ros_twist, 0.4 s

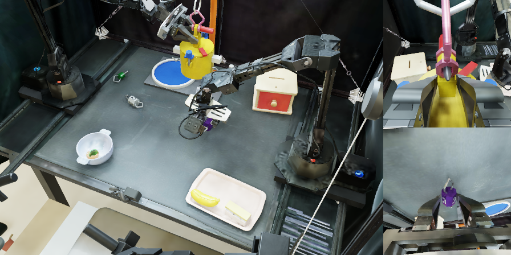R 14 -121 74, 19 3 -98, 14 99 6, 35. L 126 -26 323, -3 -93 -36, -100 3 -1, 24. Camera -772 -386 948, 62 26 -74, 39 -92 0

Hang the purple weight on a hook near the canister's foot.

right_twist: {linear: {x: 0.057, y: -0.028, z: 0.072}, angular: {x: 1.04, y: 0.32, z: -0.96}}
right_gripper: {position: 0.000}
left_twist: {linear: {x: 0.000, y: 0.000, z: 0.000}, angular: {x: 0.00, y: 0.00, z: 0.00}}
left_gripper: {position: 0.000}
